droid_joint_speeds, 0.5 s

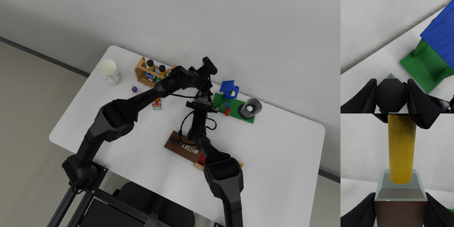R joints 39 145 -84 36 -52 -21, 528 -1 62, 97 20 -16, 20 -98 1, 44. L joints -28 134 -122 -6 41 12, 542 1 147, 53 -38 -76, -58 -81 0, 27. Camera 109 -19 869, 31 14 -94, 42 -91 0

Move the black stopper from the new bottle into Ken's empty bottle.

[0.00, 0.00, 0.00, 0.00, -0.01, 0.00, 1.00, 0.00, -0.02, -0.15, 0.02, 0.18, -0.03, 1.00]
